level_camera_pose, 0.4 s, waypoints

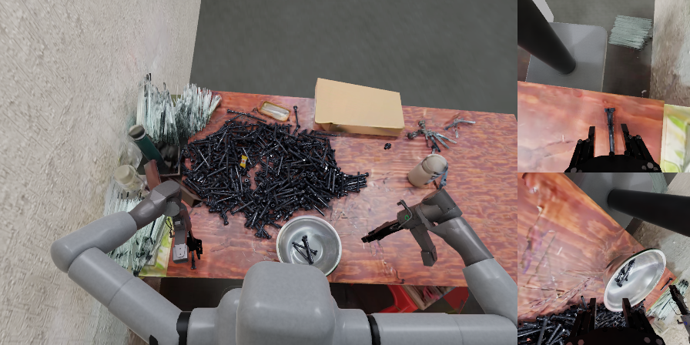R 352 1044 290, -51 86 -7, -70 -46 -54, 38. L -252 1171 252, 9 87 -49, -98 0 -17, 38. Camera 1217, -1 89 45, 100 1 0
R588761322449586493430454446038 L437793313509587451402500483038

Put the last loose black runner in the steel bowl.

R588761322449586493430454446039 L436794313508587451402499483039
